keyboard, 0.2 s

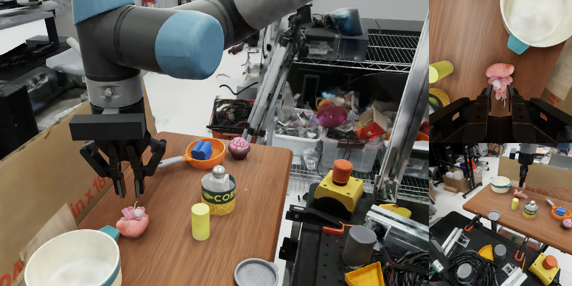R -139 367 491, 0 100 0, -100 0 -4, 20. Camera 461, 0 50 86, 100 0 0

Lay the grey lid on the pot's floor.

> d7 f1 s5 x1
